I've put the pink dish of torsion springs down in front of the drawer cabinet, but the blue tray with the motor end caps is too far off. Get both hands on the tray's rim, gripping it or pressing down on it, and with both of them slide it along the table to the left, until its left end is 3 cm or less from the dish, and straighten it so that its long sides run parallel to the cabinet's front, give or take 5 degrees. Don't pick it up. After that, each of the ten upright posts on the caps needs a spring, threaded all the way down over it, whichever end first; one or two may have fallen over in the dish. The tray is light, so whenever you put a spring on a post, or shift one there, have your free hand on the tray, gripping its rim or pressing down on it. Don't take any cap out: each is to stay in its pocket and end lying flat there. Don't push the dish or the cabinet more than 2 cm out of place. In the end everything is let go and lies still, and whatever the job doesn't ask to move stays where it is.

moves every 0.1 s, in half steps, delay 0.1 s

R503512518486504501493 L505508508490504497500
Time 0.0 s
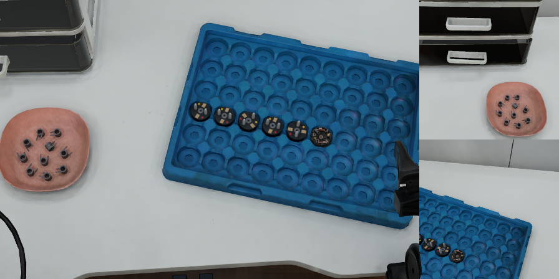C566 R564670326487548587598496517100 L419670314504550586600497498099

R506522534474508500493 L513514517482508495500
R509534551462510501489 L518520525474512494493
R512534557462514501492 L522520530470512494493
R516536563460516501488 L524516532472512494492
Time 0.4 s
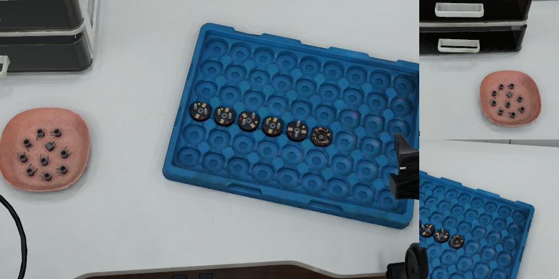C566 R565675329489559580599498516090 L420673316507557582600495495097

R518536565460516501491 L526512532472510494500
R516532559466512500491 L535516539468512494491
R515528551474512500495 L543518545462514495493
R515526545478512500493 L555522550462516497490
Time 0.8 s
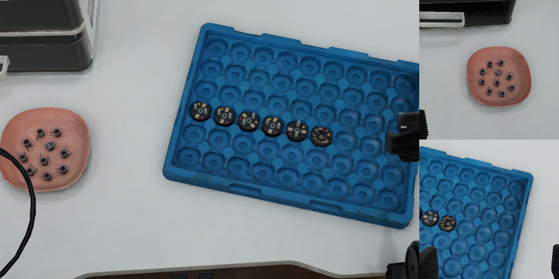C566 R567683339494579562600502507076 L425678321514574566599491489084

R515524543480510501494 L559524552462516499493
R515526543480510501492 L557526552466510502491
R515526543480510499495 L559526552468510504494
R513528541482508501493 L565526549472508502491
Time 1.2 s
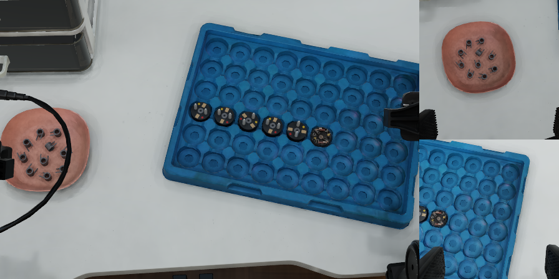C566 R569689344497587550600503501066 L433683328518587545598489482072

R515530541482510501495 L565528549474506504494
R517532539482508499493 L565530549478506506492
R515532539482508499495 L565532547480506507494
R517534537484508499493 L565534545481504507492
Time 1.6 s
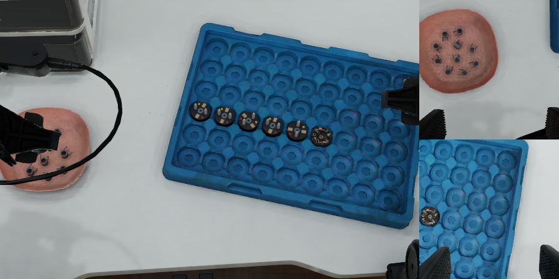C566 R570695349498592538600504497058 L443688335517594528597489479062

R519534537484510499495 L565536543481504507495
R520536535486510499494 L565536543485502507493
R520536535486508499500 L565538541487502507495
R518538533486508501494 L566542539490502505493
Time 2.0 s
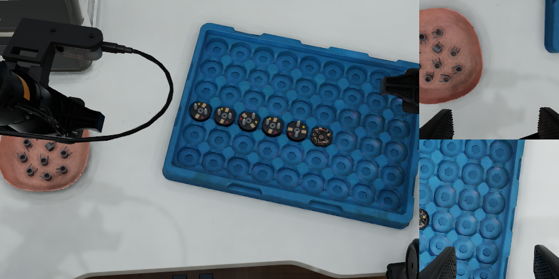C566 R572702353499596527600503492051 L453695341512598516597492478053

R518538533486508499495 L566544537490502505495
R518540531486508499493 L566546535490500505494
R518542531486508499495 L566548533492500505500
R520542529488508499494 L564548530494500506494
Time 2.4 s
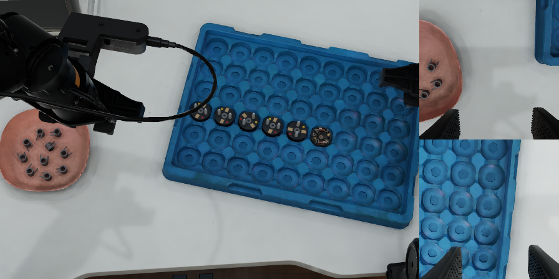C566 R574708356499598519599503488044 L461702345509599510597494477045

R520542529488508499500 L562550528494500506495
R520542527488508499495 L562552526494500506494
R518544525488506499500 L562554526494500506500
R518542523490506499494 L559552522496500506494
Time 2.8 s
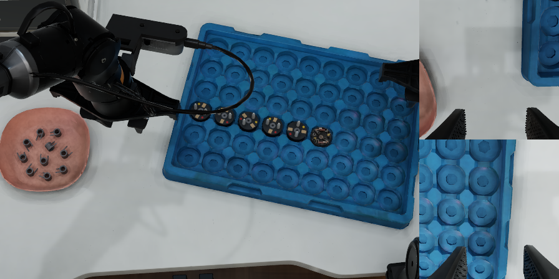C566 R576716360499600509599502484036 L472711350504600504597497477037

R517538519492506499500 L551548520
R515532517494506500500 L541540517500498502500
R511520515 L527524512
R511516513498502498500 L525520510500498500500
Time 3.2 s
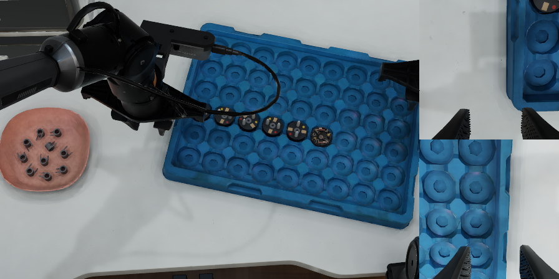C566 R577721361499600503598502481032 L479719352501600501597499478032

R511514513498502498500 L523518510
R511516513496502500500 L523520510
R511514513 L522518507500500500500
R511512511 L522516505
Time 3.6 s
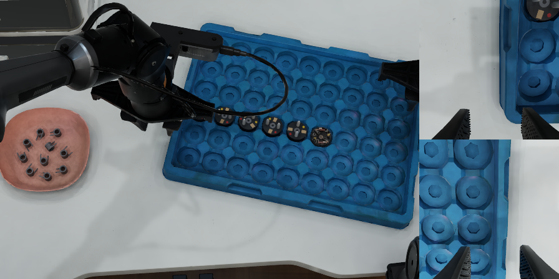C566 R578724362499600501598501480032 L481722354500600501598500478032

R509512509498502498500 L522516505
R507512509 L520516505500500500500
R507512511 L518514507
R507508511 L514510505
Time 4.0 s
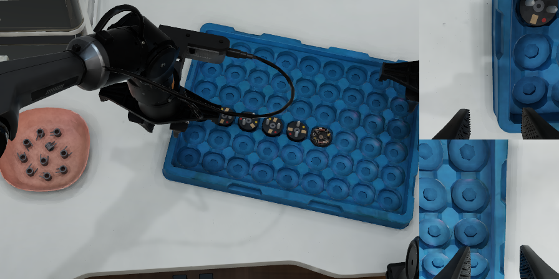C566 R578725362499600500598501479032 L483724354500600500598500478032

R507506509 L512506503
R505502508 L510502503
R505502508 L510502503
R506502506 L508502503
R506502506 L508502503
R506502506 L506502502
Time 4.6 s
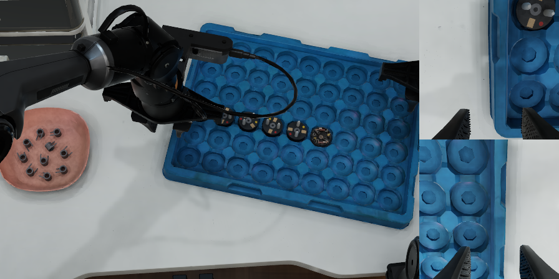C566 R579726363499600500598501479032 L484725354500600500598500478032

R504502504 L504502502
hold
hold
hold
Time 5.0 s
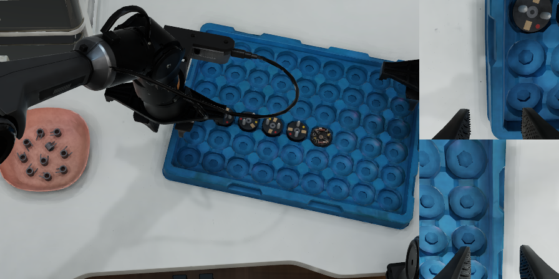C566 R579726363500600500598500479032 L485725355500600500598500478032

hold
R502516500500504502500 L504516500
R504532502 L508530501
R502530502 L508528501
R498530498 L504530498
R497530492 L502528498
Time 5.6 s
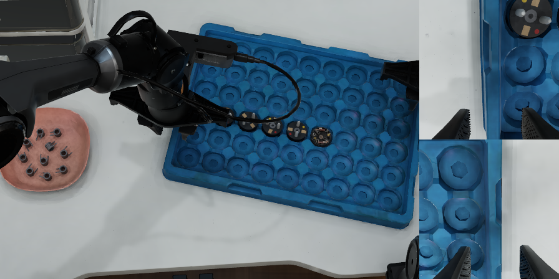C566 R580730365500600501598501478032 L486729355500600501598500478032

R497532490 L500530498
R497524488 L496524496
R497520490 L494522494
R497520490 L494522494
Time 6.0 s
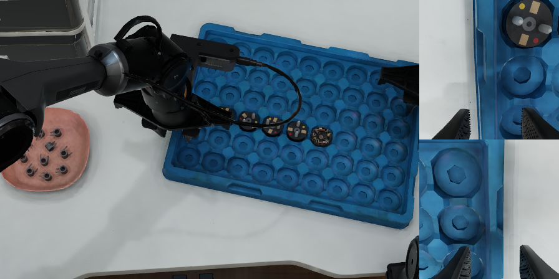C566 R580733365500600502598501478032 L487732356501600501598499478032

R497522490 L492524493
R497522488 L493524491
R497522488 L492524493
R497516488 L492518493
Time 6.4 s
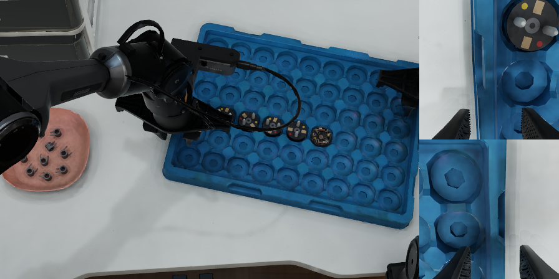C566 R580736366499600502598501478032 L487735356501600501598499478032

R497510488 L492512493
R497506488 L490506493
R497506488 L490506493
R497504490 L490506493
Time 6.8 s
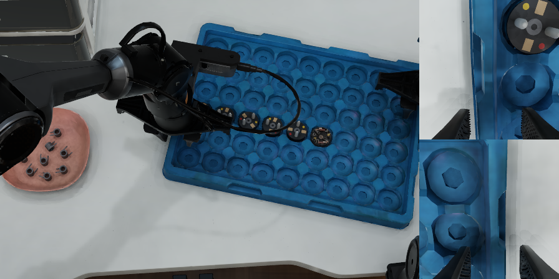C566 R580737365499600501598501478032 L487736356501600501598499478032

R498502494 L492504495
L496502498
hold
hold
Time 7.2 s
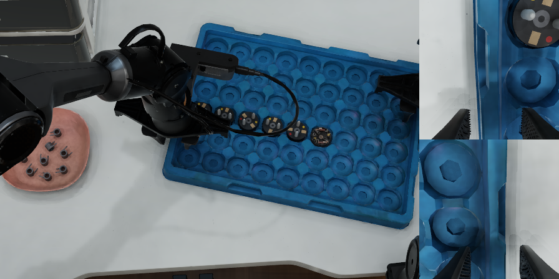C566 R580738364499600500597501478032 L486737355500600501597500478032

hold
R500500500500502500474 L498500500502498500474
R500500500500502500474 L498500500502498500474
R500500500500502500487 L500498500502498500488
R498500500500500500495 L504498500500500500495
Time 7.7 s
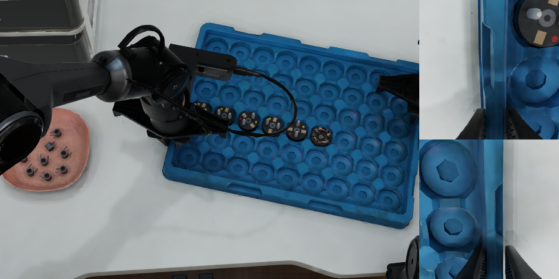C566 R580738364499600500597501477012 L486737355500600501598501478012

R498500500500500500495 L504498500500498498495
R498500500500500500495 L504498500500498498495
R494500500 L498498494
R490498499500498500490 L495498490500496500490
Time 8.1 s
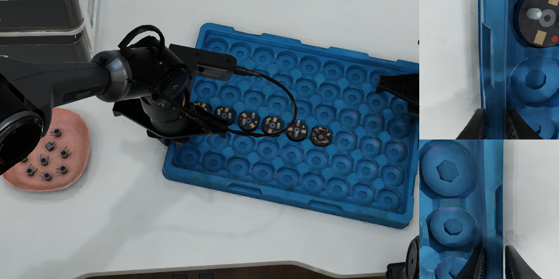C566 R580738364499600500597501477012 L486737355500600501598501478012

R482498497500496500490 L487500479500494500490
R476498496500494500490 L482500471500492500490
R470498496500492500490 L478500464500490500490
R468498496500492500490 L476500464498490500490
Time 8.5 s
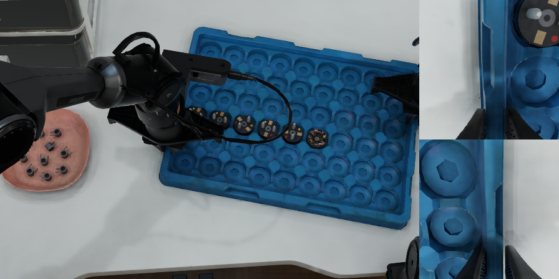C566 R578738364499600500598501481012 L484737352500600502598500481012

R468498496500492500490 L476500464498490500490
R466498496500492500490 L476500464498490500490
R466498496500492500490 L474500464498490500490
R464498496500492500490 L474502464498490500490
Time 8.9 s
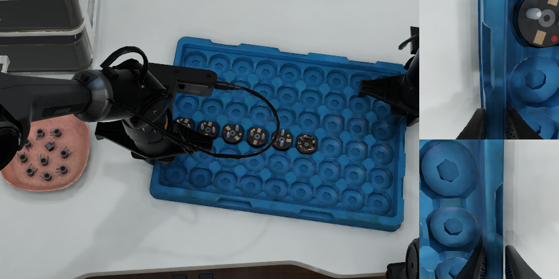C566 R573738364500600500599500486012 L480737347500600501599500486012

R464498496500492500490 L474502464498490500490
R464498496500492500490 L474502464498490500490
R462498495500492500490 L474502466498490500490
R460498495500492500490 L472502466498490502490
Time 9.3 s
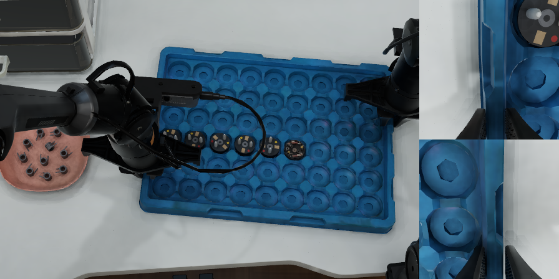C566 R568738363500600500600500491012 L475737341500600501600500491012

R460500495500492500490 L470502466498490502490
R458498497500494500490 L470502468498490500490
R458498497500494502490 L470502470500492500490
R458498497500494502490 L468502470500492500490
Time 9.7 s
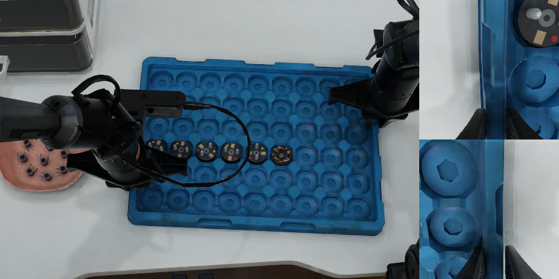C566 R562738363500600500600500496012 L471737336500600501600500496012

R458500497 L470502474498492500490
R462498497500496500490 L471502478498494502490
R466498500 L475502484498494502490
R476498500 L483502491
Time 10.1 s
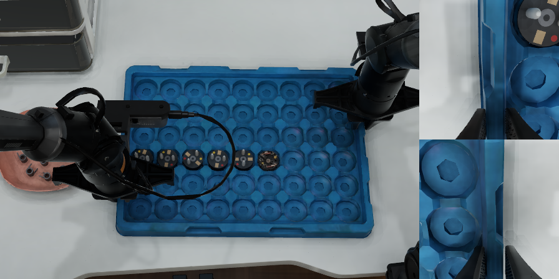C566 R557738362500600500600500499012 L466737333500600501600500499012

R478498500 L484502493
R478498502500500502490 L484502495
R474500502 L480502495
R474498502 L478502495
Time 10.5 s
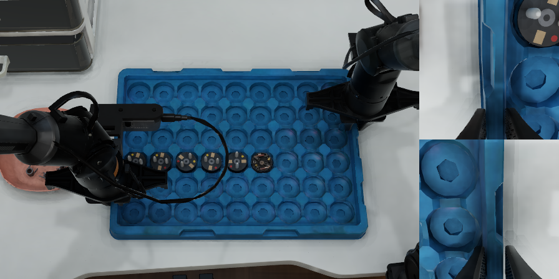C566 R554738362500600500600500500012 L464737331499600501600501500012

R474498502 L480502495
R480498503 L486502495
R486500503 L492502497
R490500503 L494502500
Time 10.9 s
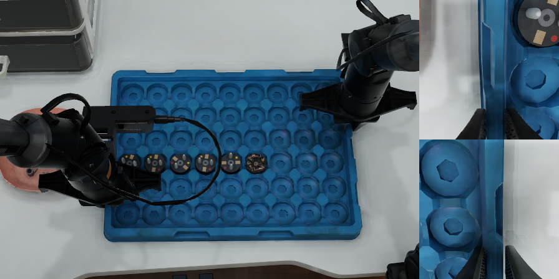C566 R552738362500600501600500501012 L462737331500600501600500501012

R490498503 L494502500
R490498503 L494502500
R490500503 L496502498
R492500503
R494500504
R494498502
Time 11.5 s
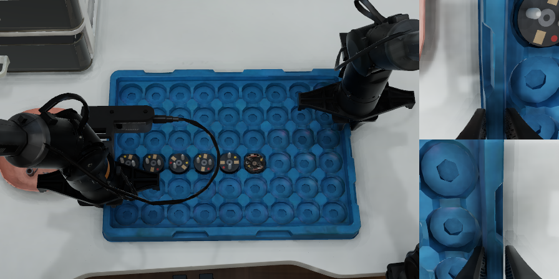C566 R552738362500600500600500501012 L462737331500600501600500501012

R496500502
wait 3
L500500500500498500514
R500502500
L500500500500500500508
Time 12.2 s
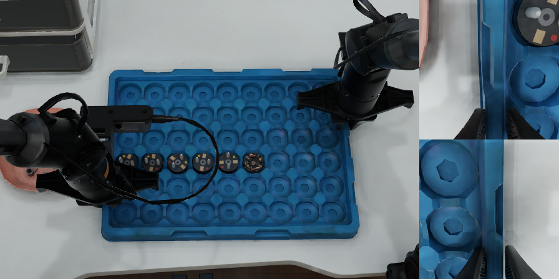C566 R551738362500600500600500500012 L461737331500600501600500501019

R508502501
R508502501
R508502501
R508502501
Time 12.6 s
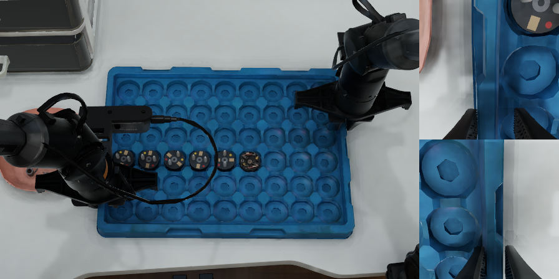C566 R550738362499600500600501499012 L461737331499600501600501502023

R508502501
R506502500 L502480502
R506502500 L500462502
R504502500 L479450515500488500494
R504502500 L460444527500476500495
R504502500 L437460538500466500500
R504500500 L425476541500460500500
